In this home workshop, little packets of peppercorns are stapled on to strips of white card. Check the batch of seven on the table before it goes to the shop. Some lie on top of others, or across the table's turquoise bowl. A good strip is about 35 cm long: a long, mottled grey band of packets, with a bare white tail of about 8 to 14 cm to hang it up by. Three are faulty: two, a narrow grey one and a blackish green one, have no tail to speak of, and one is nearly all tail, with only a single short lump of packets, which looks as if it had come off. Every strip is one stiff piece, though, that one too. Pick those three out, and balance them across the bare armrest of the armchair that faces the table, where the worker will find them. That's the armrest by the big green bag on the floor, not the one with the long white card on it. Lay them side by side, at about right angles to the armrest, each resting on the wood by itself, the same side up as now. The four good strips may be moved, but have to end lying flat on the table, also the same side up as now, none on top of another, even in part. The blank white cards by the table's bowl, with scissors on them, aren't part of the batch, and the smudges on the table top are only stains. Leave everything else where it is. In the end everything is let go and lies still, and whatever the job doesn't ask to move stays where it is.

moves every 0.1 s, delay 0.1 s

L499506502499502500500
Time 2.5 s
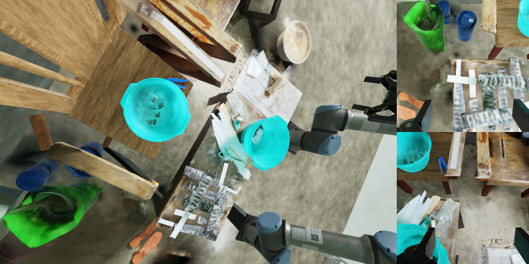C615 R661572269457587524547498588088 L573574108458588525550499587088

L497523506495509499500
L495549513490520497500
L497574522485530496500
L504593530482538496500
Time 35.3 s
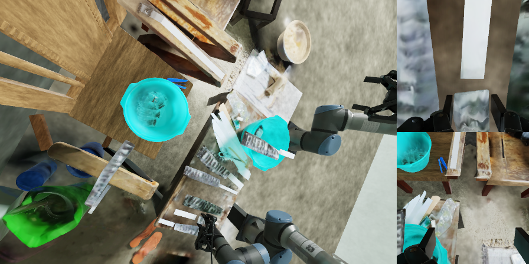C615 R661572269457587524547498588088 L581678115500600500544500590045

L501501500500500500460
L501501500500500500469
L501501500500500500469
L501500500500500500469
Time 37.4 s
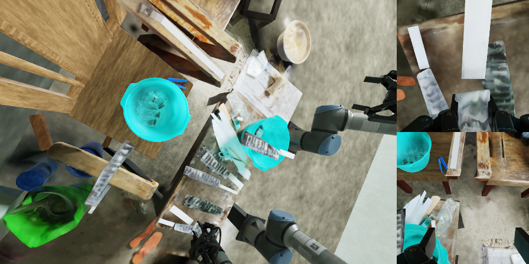C615 R661572269457587524547498588088 L563650129500600500569500573032

L453488526500522500490
L445489531500526500490
L439490537500529500490
L436493542500532500490
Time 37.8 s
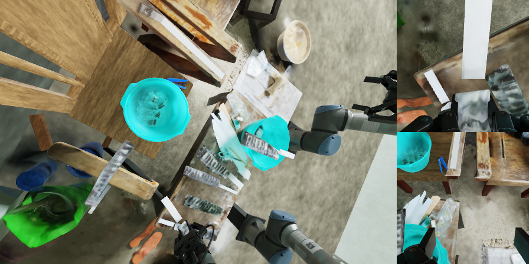C615 R661572269457587524547498588088 L544646139500600500587500549032

L435496547500534500490
L437500550500535500490
L440503552500535500490
L446508552500534500490
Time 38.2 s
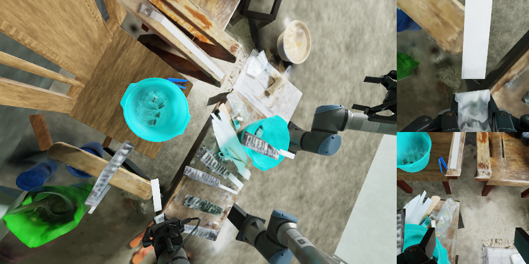C615 R661572269457587524547498588088 L521644156500600500600500508032

L451512551500533500490
L458514549500531500490
L465515545500529500490
L473514540500525500490
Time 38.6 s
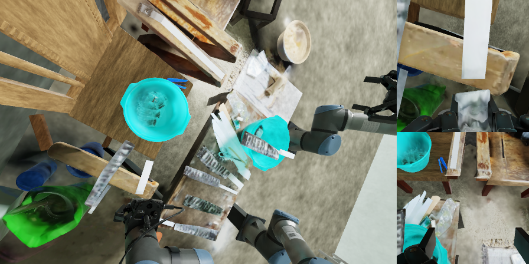C615 R661572269457587524547498588088 L504647173500600500596500471032

L479513533500521500490
L485511525500515499490
L491508515500510499490
L497504507500504500490
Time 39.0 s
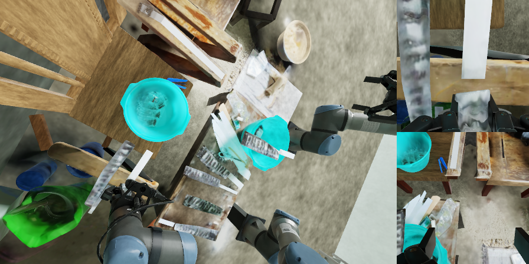C615 R661572269457587524547498588088 L495652186500600500583500445032

L500502502
hold
hold
hold
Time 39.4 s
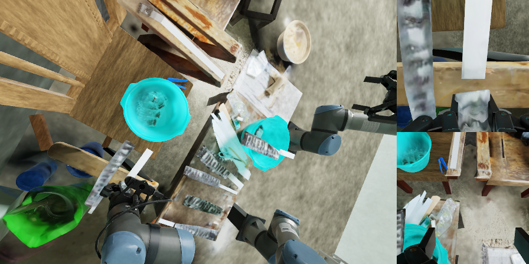C615 R661572269457587524547498588088 L495653187500600500582500443032

L500505501
L500511501
L500512500
L500511500
L500507500
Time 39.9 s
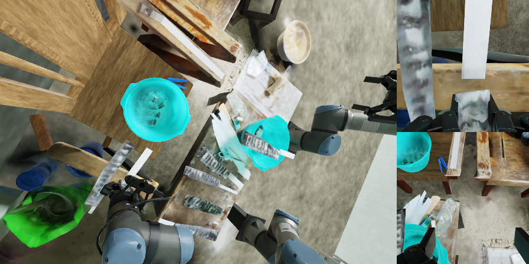C615 R661572269457587524547498588088 L495655187500600500582500443032

L500506500
L501504500500500499514
L501503500500500499512
L501503500500500499512
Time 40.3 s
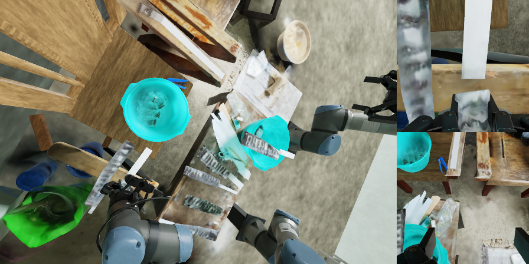C615 R661572269457587524547498588088 L495657187500600500582500443033

L499502499500500500509
L499496499
L499489500
L500479500
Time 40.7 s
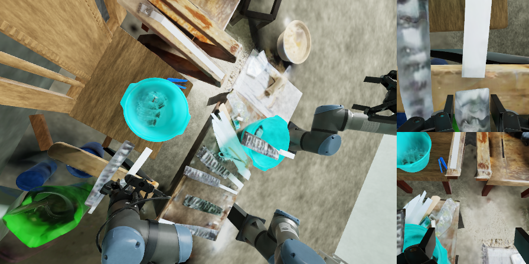C615 R661572269457587524547498588088 L495656187500600500582500443044

L500470500
L508470495500500501527
L515473490500500500527
L513485491500500500527
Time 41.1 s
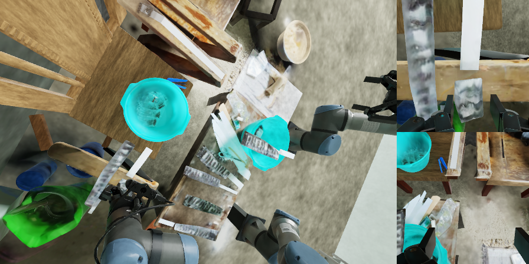C615 R661572269457587524547498588088 L497647186500600500582500443049

L505493496500500500516
hold
hold
hold
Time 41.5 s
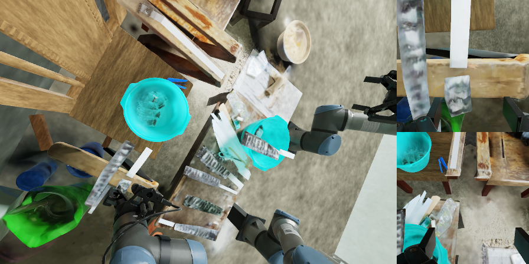C615 R661572269457587524547498588088 L499645185500600500582500443071

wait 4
L501500499
L504500497500503500500
L507501492500506500500
L512501488500511500500
L516502483500513500500
L521503480500517500500
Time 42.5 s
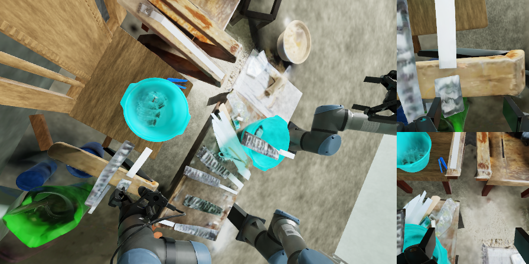C615 R661572269457587524547498588088 L501645182500600500578500437071

L525505476500519500500
L530506473500521500500
L535507471500523500500
L539509469500524500500
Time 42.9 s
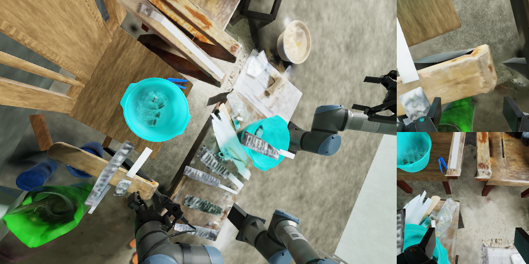C615 R661572269457587524547498588088 L512647173500600500558500419071

L544511467500526500500
L548513465500526500500
L552514465500527500500
L555516466500527500500
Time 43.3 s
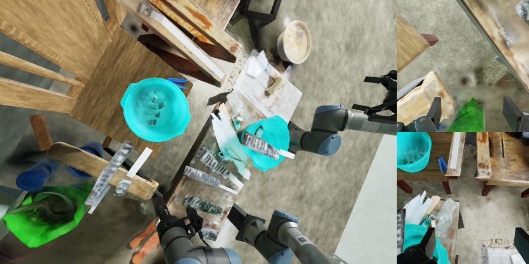C615 R661572269457587524547498588088 L527650163500600500533500406071

L557517466500527500500
L558518467500527500500
L558518468500526500500
L556519471500524500500
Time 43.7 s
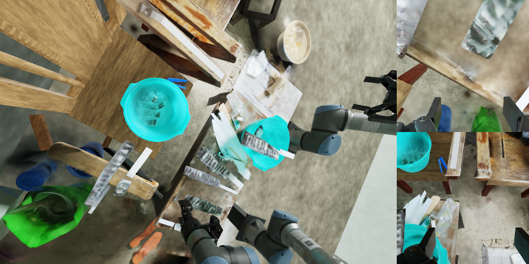C615 R661572269457587524547498588088 L548657150500600500499500400071

L554519473500522500500
L550518476500520500500
L547516478500519500500
L540514482500516500500
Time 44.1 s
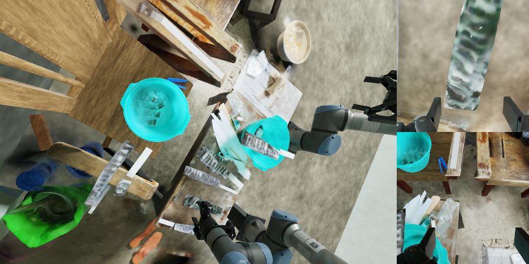C615 R661572269457587524547498588088 L571664139500600500467500406071

L533512486500513500500
L524509490500509500500
L514506493500506500500
L506503497
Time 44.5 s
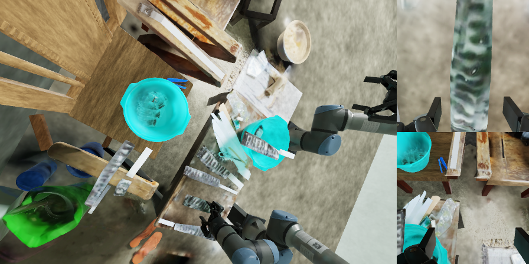C615 R661572269457587524547498588088 L582668135500600500453500412071

hold
hold
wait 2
L500506500
L500511500
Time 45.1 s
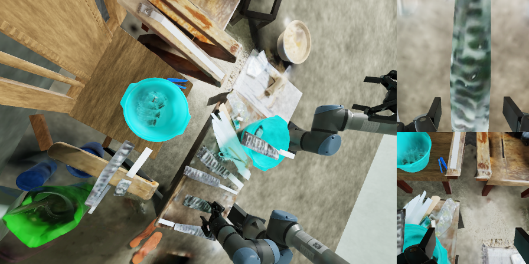C615 R661572269457587524547498588088 L583669134500600500451500413071

L500516500
L500516500
L501517500
L501516500
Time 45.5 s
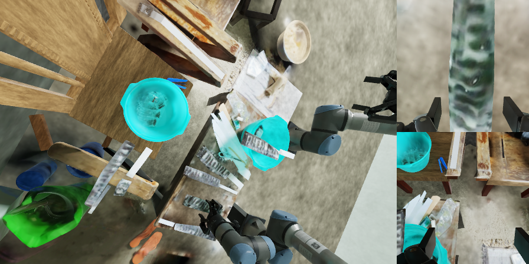C615 R661572269457587524547498588088 L583674134500600500451500413071

L501513500
L500509500
L500505500
L500503500
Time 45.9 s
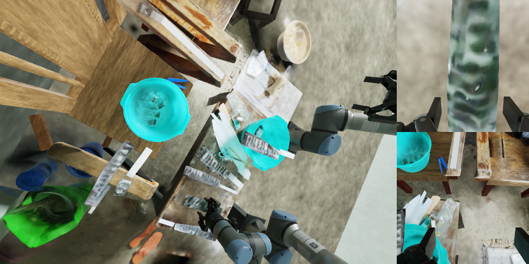C615 R661572269457587524547498588088 L583678134500600500451500413071

L500502499500500500460
L501501499500500500460
L501501500500500500460
L500500500500500499460
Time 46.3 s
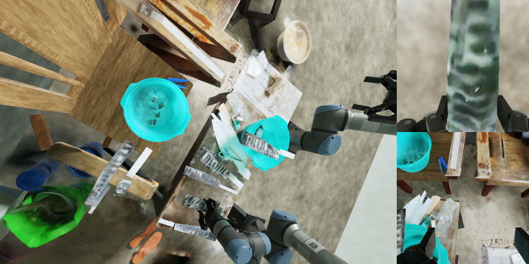C615 R661572269457587524547498588088 L583679134499600500451500413053

L500501500500500499460
L500501500500500499460
L500495500500500500460
L500489500
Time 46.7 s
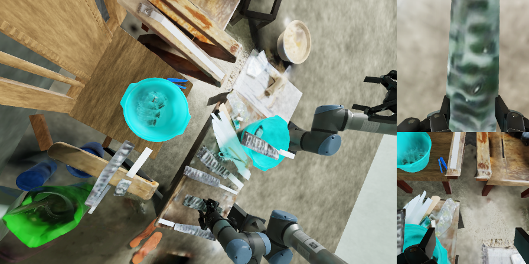C615 R661572269457587524547498588088 L583679134500600500451500413050

L491468505
L482453511
L470447518500492500490
L465453522500484500490
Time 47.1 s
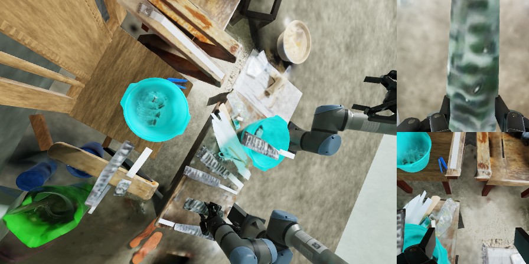C615 R661572269457587524547498588088 L580669136500600500451500413050

L459459525500478500490
L458461526500478500490
L473477517500486500490
L489490508500494500490
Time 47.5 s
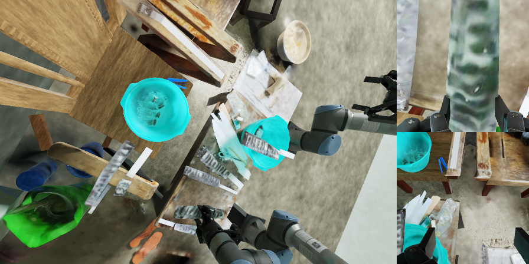C615 R661572269457587524547498588088 L565652145500600500475500403050

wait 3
L498500501
L493499504500496500490
L484497508500491500490
L476495512500486500490
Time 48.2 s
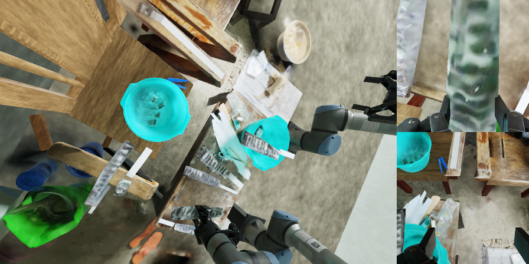C615 R661572269457587524547498588088 L562650147500600500480500402050

L468495516500483500490
L463495520500479500490
L458496523500476500490
L456497525500474500490
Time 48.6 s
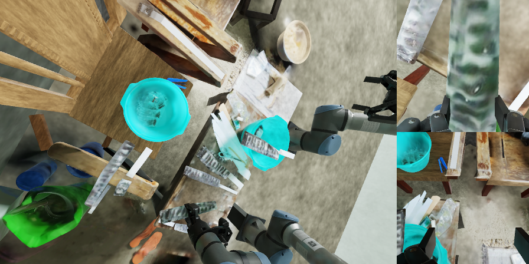C615 R661572269457587524547498588088 L552649152500600500499500400050

L454499527500472500490
L454500528500471500490
L455502528500471500490
L457504528500472500490
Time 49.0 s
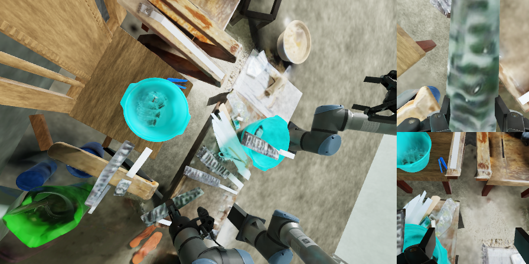C615 R661572269457587524547498588088 L533648162500600500538500408050

L460506527500473500490
L464507525500474500490
L469508523500477500490
L473508520500480500490
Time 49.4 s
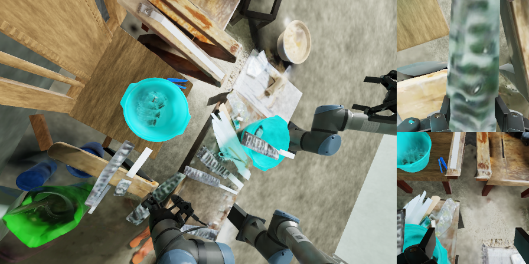C615 R661572269457587524547498588088 L520650171500600500564500423050

L478507517500484500490
L484506512500487500490
L490504508500492500490
L496502503500496500490
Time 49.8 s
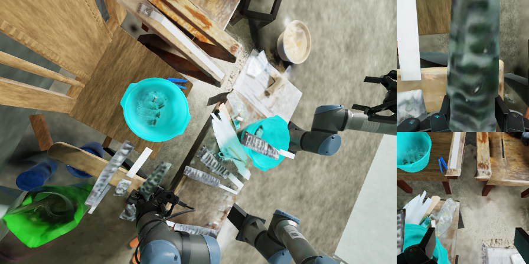C615 R661572269457587524547498588088 L512652177500600500580500440050

hold
hold
hold
hold
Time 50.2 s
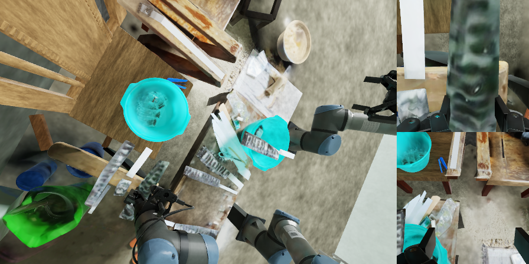C615 R661572269457587524547498588088 L511653178500600500582500443050

L500506500
L499512500
L500513500
L500509500
L500505500
L500504500
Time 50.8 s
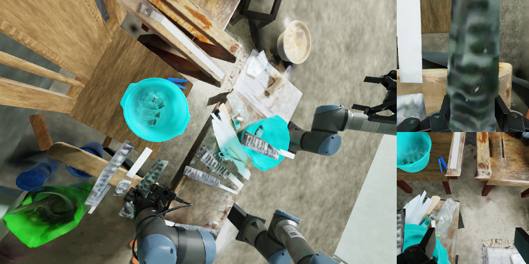C615 R661572269457587524547498588088 L511656178500600500582500443050

L500502500500500500514
L501501500500500500511
L500501500500500500511
L500501500500500500508
